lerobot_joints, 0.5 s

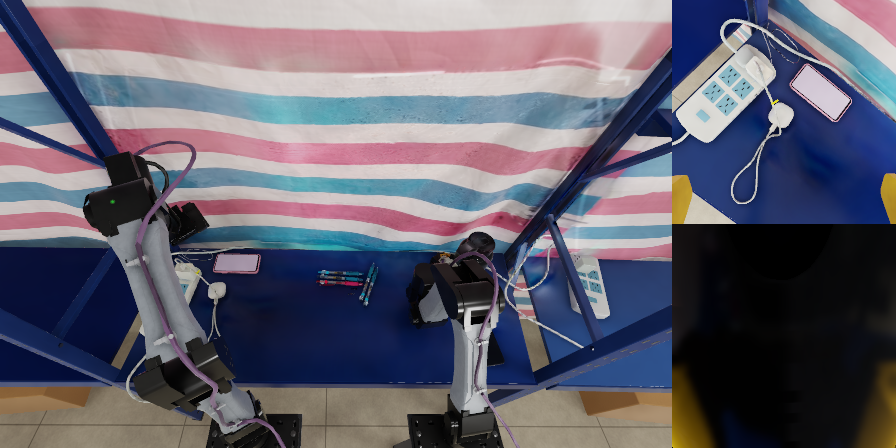R joints 8 129 41 79 69 8, 403 -330 64, 48 -87 -6, -88 -48 2, 90. L joints 28 97 122 -88 0 -12, 315 395 334, 41 21 -89, 62 -78 10, 93. Camera -71 71 876, 62 -2 -78, 0 -100 3
{"right_j1.pos": 8.3, "right_j2.pos": 129.4, "right_j3.pos": 40.8, "right_j4.pos": 79.2, "right_j5.pos": 68.8, "right_j6.pos": 8.1, "right_grip.pos": 96, "left_j1.pos": 27.7, "left_j2.pos": 96.5, "left_j3.pos": 121.7, "left_j4.pos": -87.9, "left_j5.pos": 0.2, "left_j6.pos": -12.1, "left_grip.pos": 100}

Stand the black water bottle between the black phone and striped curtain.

{"right_j1.pos": 7.6, "right_j2.pos": 129.5, "right_j3.pos": 42.2, "right_j4.pos": 77.5, "right_j5.pos": 69.5, "right_j6.pos": 8.4, "right_grip.pos": 76, "left_j1.pos": 27.7, "left_j2.pos": 96.5, "left_j3.pos": 121.7, "left_j4.pos": -87.9, "left_j5.pos": 0.2, "left_j6.pos": -12.1, "left_grip.pos": 100}
